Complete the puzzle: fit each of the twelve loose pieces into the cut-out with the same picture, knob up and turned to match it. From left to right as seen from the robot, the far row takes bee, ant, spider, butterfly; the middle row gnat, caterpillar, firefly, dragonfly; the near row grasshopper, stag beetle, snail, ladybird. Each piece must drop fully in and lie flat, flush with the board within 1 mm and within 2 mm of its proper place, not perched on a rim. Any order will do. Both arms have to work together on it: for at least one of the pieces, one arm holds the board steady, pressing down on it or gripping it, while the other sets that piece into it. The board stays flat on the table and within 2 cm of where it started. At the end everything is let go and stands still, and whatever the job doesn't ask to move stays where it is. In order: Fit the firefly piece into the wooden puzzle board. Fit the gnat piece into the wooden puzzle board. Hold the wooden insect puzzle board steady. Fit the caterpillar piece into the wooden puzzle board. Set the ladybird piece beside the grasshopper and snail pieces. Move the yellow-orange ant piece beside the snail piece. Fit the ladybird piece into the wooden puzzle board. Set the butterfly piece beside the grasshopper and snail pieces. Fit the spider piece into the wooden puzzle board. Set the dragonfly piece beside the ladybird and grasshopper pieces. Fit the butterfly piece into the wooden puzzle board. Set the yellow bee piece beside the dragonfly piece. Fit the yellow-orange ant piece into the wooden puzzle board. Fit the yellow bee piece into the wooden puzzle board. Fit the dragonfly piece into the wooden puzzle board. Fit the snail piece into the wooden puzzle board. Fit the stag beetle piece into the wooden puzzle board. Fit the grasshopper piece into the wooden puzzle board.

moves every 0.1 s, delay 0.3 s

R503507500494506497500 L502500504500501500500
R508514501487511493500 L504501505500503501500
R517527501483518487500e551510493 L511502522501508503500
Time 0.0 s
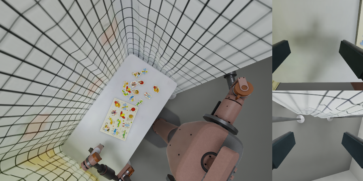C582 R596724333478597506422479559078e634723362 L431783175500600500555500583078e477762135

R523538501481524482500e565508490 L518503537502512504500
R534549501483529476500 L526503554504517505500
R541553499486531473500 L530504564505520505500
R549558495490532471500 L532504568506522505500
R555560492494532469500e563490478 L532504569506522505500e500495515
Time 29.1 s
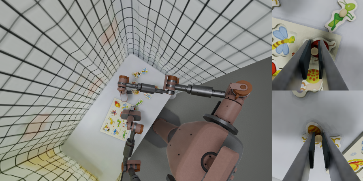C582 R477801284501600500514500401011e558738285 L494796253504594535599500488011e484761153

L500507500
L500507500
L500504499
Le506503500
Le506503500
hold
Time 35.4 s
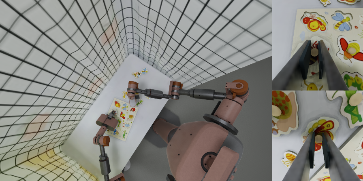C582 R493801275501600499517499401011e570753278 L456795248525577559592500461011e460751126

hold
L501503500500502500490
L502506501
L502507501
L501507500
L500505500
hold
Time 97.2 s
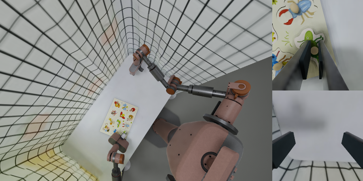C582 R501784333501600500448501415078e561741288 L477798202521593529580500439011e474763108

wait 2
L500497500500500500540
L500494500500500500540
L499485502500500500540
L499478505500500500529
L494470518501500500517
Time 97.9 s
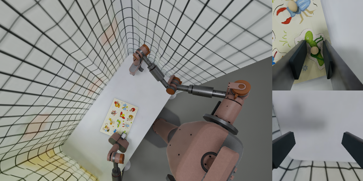C582 R501784333501600500448501415078e561741288 L477799202522593528580500440036e474763109

L490466531502500499500
L485457546503500498500
L482450556503500498500
L483453552503500499500
L485458545503500499500
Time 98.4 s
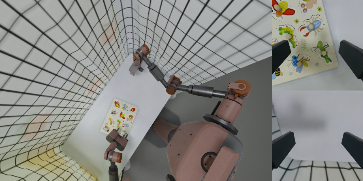C582 R501784333501600500448501415078e561741288 L474785211523593529580500439077e468758120

L491473529
L495487514
L499495505
L500499501
hold
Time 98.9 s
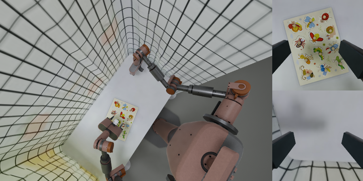C582 R501784333501600500448501415078e561741288 L467766232525591534580501440077e460746142

hold
hold
hold
hold
hold
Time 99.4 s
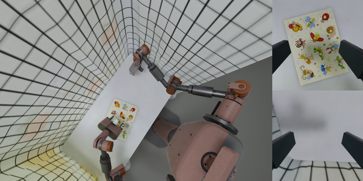C582 R501784333501600500448501415078e561741288 L467766232525591533580500440077e460746143

hold
hold
hold
hold
hold
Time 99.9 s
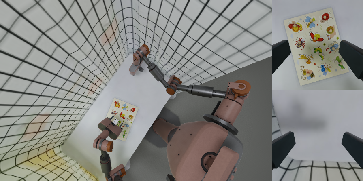C582 R501784333501600500448501415078e561741288 L467766232525591533580500440077e460746143

hold
hold
hold
hold
hold
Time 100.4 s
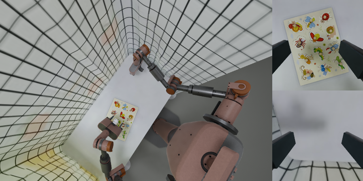C582 R501784333501600500448501415078e561741288 L467766232525591533580500440077e460746143

done
